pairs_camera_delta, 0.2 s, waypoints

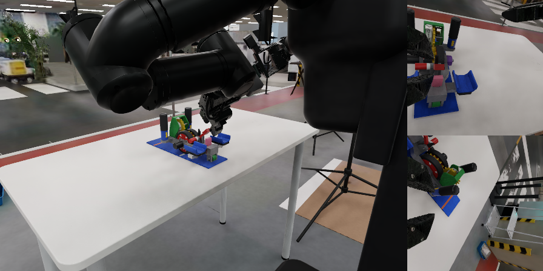R 60 -173 1059, -86 49 14, -4 -34 94, 36. L 17 -31 869, -11 30 95, 50 84 -21, 25. Camera 403, 0 -94 -34

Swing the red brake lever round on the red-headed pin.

R: position x=+0 y=+0 z=+0 rotation rx=-0.2 ry=+0.0 rz=-0.1 grip=+1 | L: position x=-2 y=+4 z=+8 rotation rx=-0.1 ry=+0.0 rz=+0.3 grip=+1
